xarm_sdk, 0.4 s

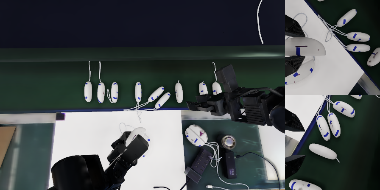R 267 -212 104, 21 38 -90, 44 -86 -26, 51. L 121 45 81, 40 -23 -89, -67 -74 -11, 41. Camera 165 19 752, 20 -3 -98, -2 -100 2
right.set_servo_cartesian([267.0, -212.5, 104.3, -163.7, -20.1, 21.4])
right.set_gripper_position(420)
left.set_servo_cartesian([121.0, 45.2, 81.4, -172.9, -26.5, -45.3])
left.set_gripper_position(338)

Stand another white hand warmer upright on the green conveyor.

right.set_servo_cartesian([248.3, -153.3, 117.6, -157.4, -19.8, 29.2])
right.set_gripper_position(428)
left.set_servo_cartesian([157.9, 24.7, 92.6, -149.2, -31.7, -85.3])
left.set_gripper_position(245)
